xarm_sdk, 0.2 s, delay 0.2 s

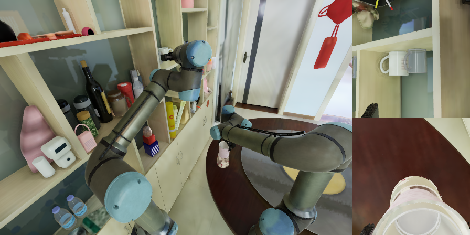R 476 -142 187, 0 -1 -100, 69 72 -1, 83. L 431 159 828, 87 46 -17, -47 89 0, 87. Camera -338 -2 977, 82 19 -55, 17 -98 -9
right.set_servo_cartesian([476.0, -141.8, 187.4, -179.7, 0.1, 136.2])
right.set_gripper_position(808)
left.set_servo_cartesian([431.0, 158.8, 828.3, 178.4, 80.0, -153.9])
left.set_gripper_position(844)

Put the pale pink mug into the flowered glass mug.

right.set_servo_cartesian([477.0, -141.0, 182.9, -179.6, 0.1, 136.2])
right.set_gripper_position(414)
left.set_servo_cartesian([431.0, 158.9, 828.4, 178.3, 80.0, -153.9])
left.set_gripper_position(850)
